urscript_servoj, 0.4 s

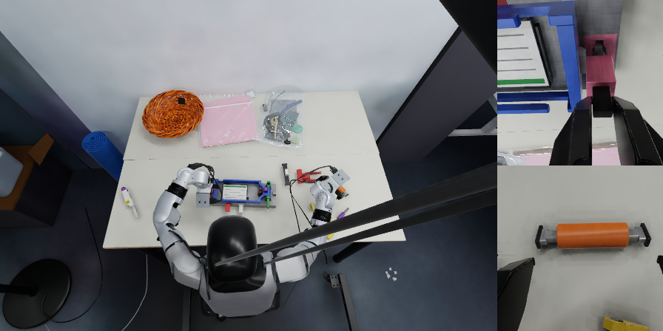R joints -37 -36 -24 18 69 48 -61, 329 -395 63, 38 -59 -71, -85 -53 -2, 81. L joints -84 44 -53 29 35 -69 -70, 342 120 97, 26 -2 -97, 10 99 1, 12. Camera -104 -33 1046, 49 -1 -87, -5 -100 -2
servoj([-0.6462, -0.6248, -0.4189, 0.3079, 1.1956, 0.8349, -1.0564]) # right
rq_move(4) # right
servoj([-1.4574, 0.7750, -0.9168, 0.4978, 0.6053, -1.2012, -1.2301]) # left
rq_move(218) # left

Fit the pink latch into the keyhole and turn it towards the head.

rq_move(2) # right
servoj([-1.4474, 0.7811, -0.9078, 0.4996, 0.6104, -1.1983, -1.2240]) # left
rq_move(255) # left
